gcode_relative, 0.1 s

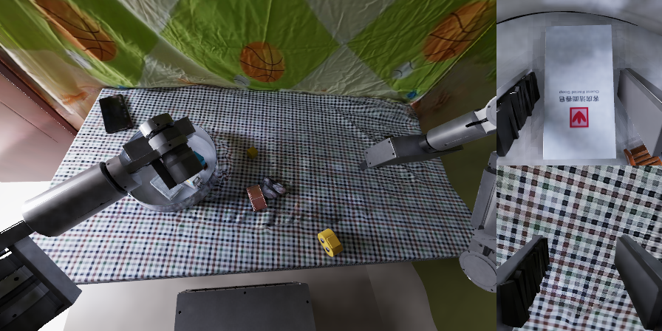R 511 -358 98, 21 3 -98, 11 -99 0, 44. L 626 259 26, 42 27 -87, 54 -84 0, 54. Camera 265 51 580, 46 -9 -88, -6 -100 7

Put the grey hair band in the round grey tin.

T1 G91 G1 X0.0 Y0.0 Z0.0 A0.0 B0.0 C0.0 S42.5
T2 G91 G1 X0.0 Y-0.1 Z6.5 A0.0 B0.0 C0.0 S52.7
